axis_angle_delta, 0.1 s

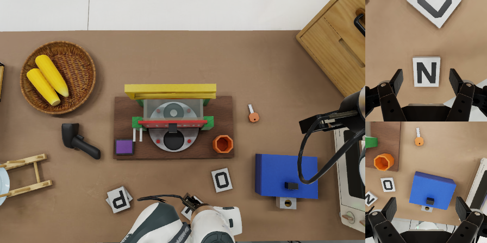R 538 -300 340, -8 1 -100, 16 -99 -2, 88. L 302 -38 55, 1 2 -100, -64 -76 -2, 77. Camera 484 11 870, 13 1 -99, -1 -100 -1

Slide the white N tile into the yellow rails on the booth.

left position: -0.1 0.3 -3.3; rotation: -0.01 0.97 0.25 0.3; gripper: 7.8
